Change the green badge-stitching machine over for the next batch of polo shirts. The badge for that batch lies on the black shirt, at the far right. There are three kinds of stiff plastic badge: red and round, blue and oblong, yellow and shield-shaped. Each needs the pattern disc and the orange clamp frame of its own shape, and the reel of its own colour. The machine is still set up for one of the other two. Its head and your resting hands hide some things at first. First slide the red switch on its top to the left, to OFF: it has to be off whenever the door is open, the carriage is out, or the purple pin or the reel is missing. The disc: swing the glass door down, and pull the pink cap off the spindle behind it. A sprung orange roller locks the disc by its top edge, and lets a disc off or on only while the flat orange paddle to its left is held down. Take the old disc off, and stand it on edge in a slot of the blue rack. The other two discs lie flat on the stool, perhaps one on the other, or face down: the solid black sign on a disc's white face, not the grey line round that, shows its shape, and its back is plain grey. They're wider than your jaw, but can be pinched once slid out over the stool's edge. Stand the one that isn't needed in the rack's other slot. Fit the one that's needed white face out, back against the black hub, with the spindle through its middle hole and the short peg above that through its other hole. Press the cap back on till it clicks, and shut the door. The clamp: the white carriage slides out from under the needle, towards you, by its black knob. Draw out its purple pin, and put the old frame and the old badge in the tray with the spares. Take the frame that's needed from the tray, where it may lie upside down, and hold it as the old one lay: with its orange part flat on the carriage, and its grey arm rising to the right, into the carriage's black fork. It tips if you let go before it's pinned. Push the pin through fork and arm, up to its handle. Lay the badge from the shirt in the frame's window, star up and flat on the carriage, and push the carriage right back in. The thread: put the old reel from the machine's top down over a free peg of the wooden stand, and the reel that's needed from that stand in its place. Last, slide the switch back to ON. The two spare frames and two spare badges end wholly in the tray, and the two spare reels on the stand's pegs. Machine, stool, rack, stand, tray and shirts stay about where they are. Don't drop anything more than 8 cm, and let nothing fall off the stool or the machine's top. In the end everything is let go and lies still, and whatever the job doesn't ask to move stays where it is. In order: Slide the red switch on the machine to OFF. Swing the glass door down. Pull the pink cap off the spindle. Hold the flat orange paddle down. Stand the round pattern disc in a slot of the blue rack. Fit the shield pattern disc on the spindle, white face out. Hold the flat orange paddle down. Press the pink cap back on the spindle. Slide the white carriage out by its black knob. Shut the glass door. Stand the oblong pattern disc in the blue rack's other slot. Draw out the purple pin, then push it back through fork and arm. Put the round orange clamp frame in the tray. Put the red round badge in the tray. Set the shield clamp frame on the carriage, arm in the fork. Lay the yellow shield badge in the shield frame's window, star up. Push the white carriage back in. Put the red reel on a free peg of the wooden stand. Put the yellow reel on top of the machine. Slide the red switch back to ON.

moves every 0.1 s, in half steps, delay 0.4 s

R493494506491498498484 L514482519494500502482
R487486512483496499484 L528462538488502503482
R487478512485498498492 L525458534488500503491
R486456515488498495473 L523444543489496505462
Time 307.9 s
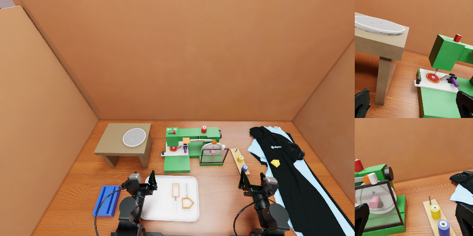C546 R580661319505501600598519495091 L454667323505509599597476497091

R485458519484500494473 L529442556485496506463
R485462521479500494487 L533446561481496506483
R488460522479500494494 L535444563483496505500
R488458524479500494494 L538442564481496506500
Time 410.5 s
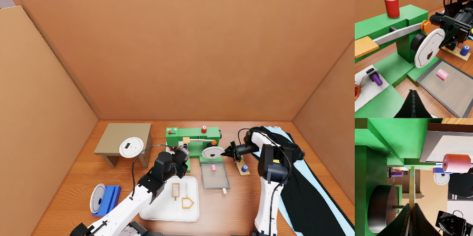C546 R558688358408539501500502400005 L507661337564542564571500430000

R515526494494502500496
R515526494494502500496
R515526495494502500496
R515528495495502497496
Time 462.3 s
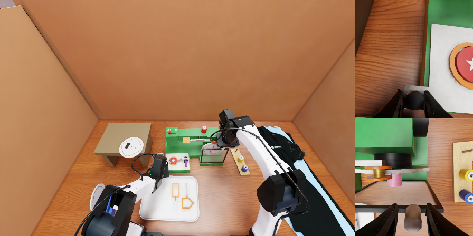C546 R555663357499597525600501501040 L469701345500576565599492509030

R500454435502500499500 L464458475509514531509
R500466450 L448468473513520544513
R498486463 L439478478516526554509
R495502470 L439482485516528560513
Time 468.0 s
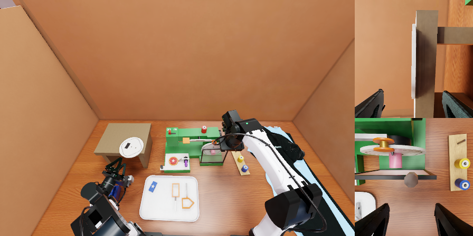C546 R556656347499596527600501501049 L425663337530499595499600501062

L495500518499492498500
L493500506499494498500
L497498503
L499498502502498499462
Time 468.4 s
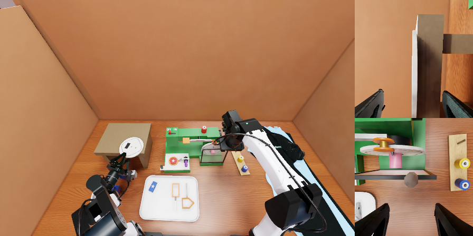C546 R556656347499596527600501501049 L428663344533500595499600500062

L501498502502498499462
L501500502499500498482
hold
hold
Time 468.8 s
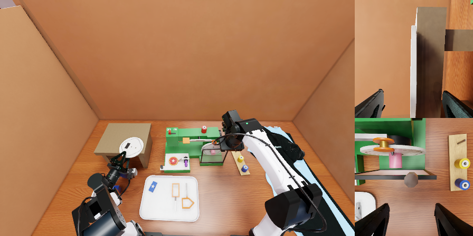C546 R556656347499596527600501501049 L427663345530500595499600500052

hold
hold
hold
L500502500500500500476
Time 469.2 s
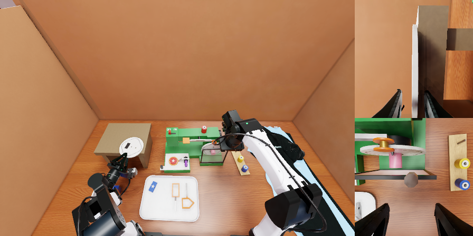C546 R556656347499596527600501501049 L427662346530499596499600501024

L500500500500500500476
L500500500500500500494
hold
hold
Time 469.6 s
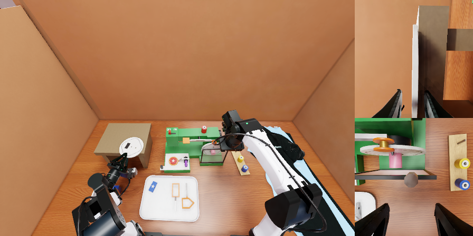C546 R556656347499596527600501501049 L427663346530499596500600501015

hold
L497476488
L493454477500498500497
L490440465497492497497
L486428460496486495497
L481428456491480492497
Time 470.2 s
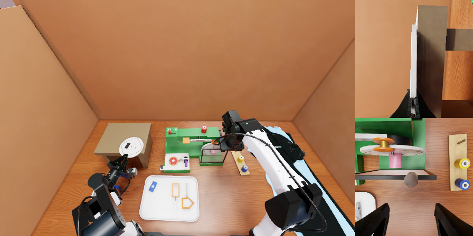C546 R556656347499596527600501501049 L427663346530500596500600500004

L474432455488476487497
L471438457486472487497
L470442461483470486497
L470448463483468486497
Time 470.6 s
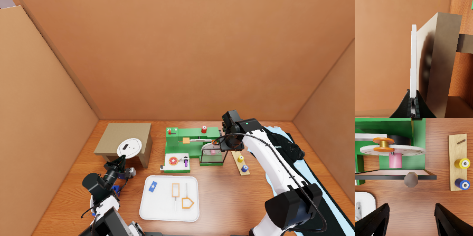C546 R556656347499596527600501501049 L427657341526506596509599491004

L468450463484468488497
L469456465481468487497
L470458467481468485497
L470464469481468485497
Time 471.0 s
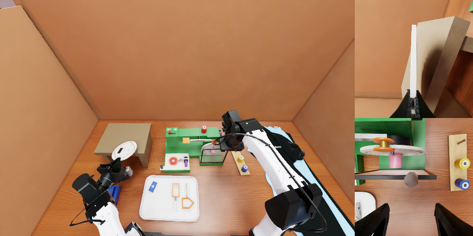C546 R556656347499596527600501501049 L424650333513520597527594477004

L470468469478466483497
L473474471478468483497
L473478471478468483497
L474484474478468481497
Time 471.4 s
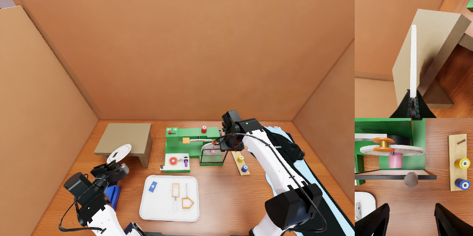C546 R556656347499596527600501501049 L422647328503533595541586469004

L476488476477468480497
L476492476477468480497
L476496474477468480497
L478498475477470480497
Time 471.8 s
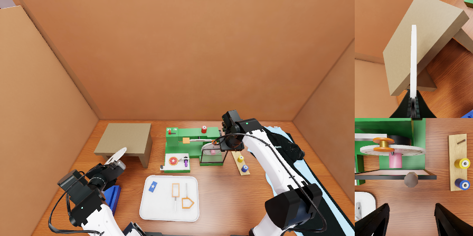C546 R556656347499596527600501501049 L420644322494547588556574464004

L478500475477470480497
L476504474477468480497
L475508472477466480497
L473512472475466478497
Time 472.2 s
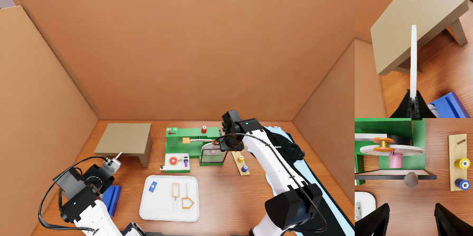C546 R556656347499596527600501501049 L417646318489562577572559463004

L473514471475466478497
L473518471477466480497
L475522470477466480497
L471526467477466480497
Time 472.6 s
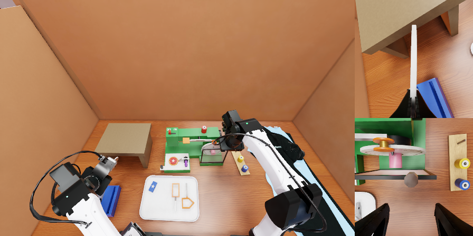C546 R556656347499596527600501501049 L415648313487576564585542467004

L470530467477468478497
L471534465475468478497
L471536465475468478497
L478536467480474481497
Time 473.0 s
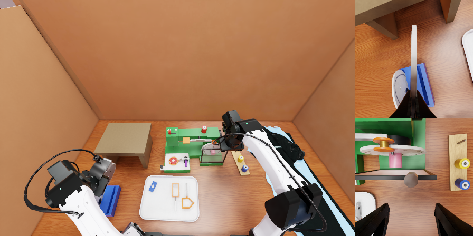C546 R556656347499596527600501501049 L412653308490587549594524476004

L485538471483478484497
L492524481491488490497
L501528481490490488497
L504534478490490486497
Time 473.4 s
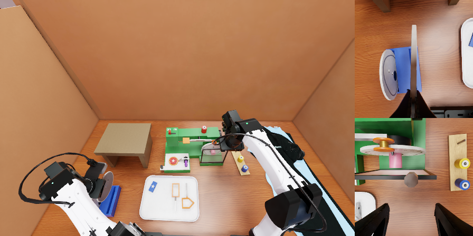C546 R556656347499596527600501501049 L409660303496594533599508489004

L504540478490490486497
L505534482492494488497
L501528489496496493497
L496524495499498498497
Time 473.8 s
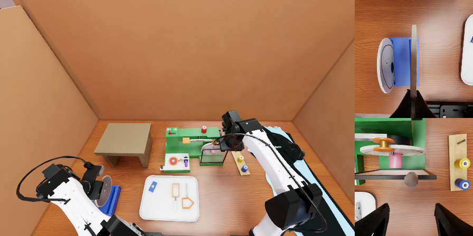C546 R556656347499596527600501501049 L407663300499596527600502496004

L493526498
L494526500502498501497
L494526500
L497524497502498499497
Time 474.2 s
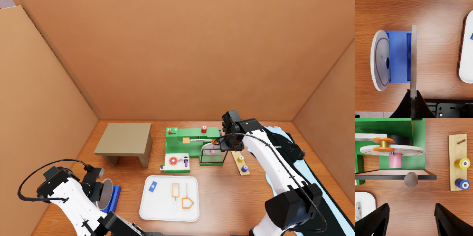C546 R556656347499596527600501501049 L407666299502597524600499499004

L499516496
L501514496
L501510496
L503510495
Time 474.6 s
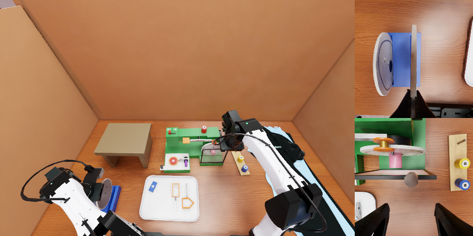C546 R556656347499596527600501501049 L406669300500597525600501499004

L503510495
L503510495
L501508496
L501504498
hold
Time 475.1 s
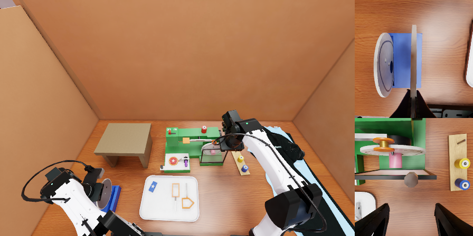C546 R556656347499596527600501501049 L405669300499597526600501499004

hold
hold
hold
hold
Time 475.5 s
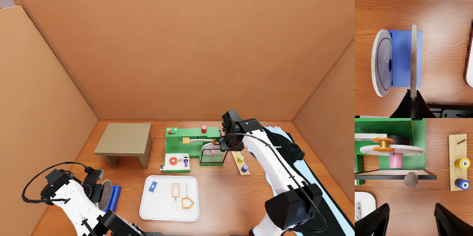C546 R556656347499596527600501501049 L405671299500597525600500500004

hold
hold
hold
hold
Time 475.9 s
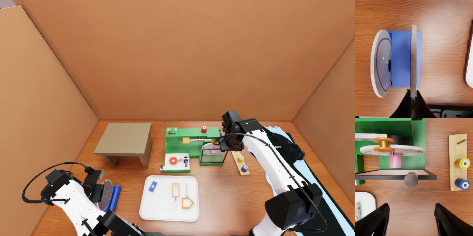C546 R556656347499596527600501501049 L406671299500597526600500500004

L500506500
L500512500501500504497
L500516500
L501516498
L499516498499500502497
L499510498
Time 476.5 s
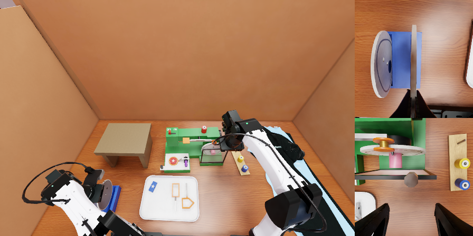C546 R556656347499596527600501501049 L406671299499596526600501500004

hold
hold
hold
L500510500497500497497
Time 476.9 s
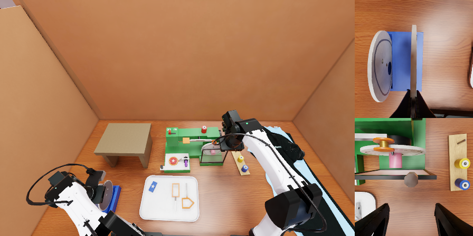C546 R556656347499596527600501501049 L406674299498596527600502500004

L500518500494500493497
L498524501493500490497
L498528501490500488497
L498522501493500492497
L498512501494500495497
L501516498498500499497
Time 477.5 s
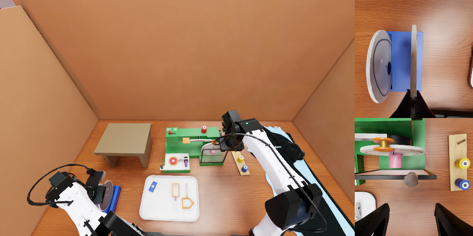C546 R556656347499596527600501501049 L406675299499596527600501500004

L501524498498500501497
L503524497
L503518497501500502497
L501516498
